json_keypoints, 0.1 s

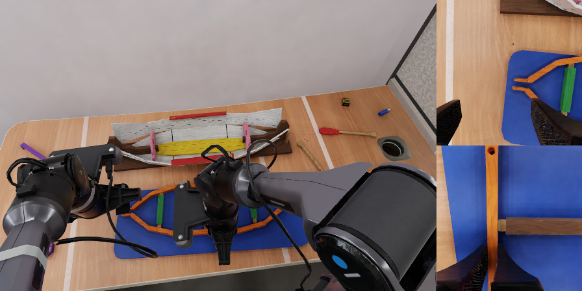R 178 -25 20, 0 1 -100, 100 -8 0, 9. L 228 201 88, 24 5 -97, 7 -100 -4, 69. Camera -31 6 646, 56 -7 -83, -12 -99 0
{"right": {"points": [178.5, -26.0, 139.9, 163.9, -24.2, 20.0, 192.6, -26.5, 19.9]}, "left": {"points": [199.6, 194.2, 204.7, 231.4, 156.2, 86.7, 225.3, 245.2, 90.1]}}

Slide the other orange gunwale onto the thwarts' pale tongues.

{"right": {"points": [179.8, -26.4, 139.7, 169.6, -25.0, 19.7, 189.6, -26.7, 19.7]}, "left": {"points": [199.8, 194.2, 204.8, 231.3, 155.8, 86.7, 225.4, 245.5, 90.1]}}
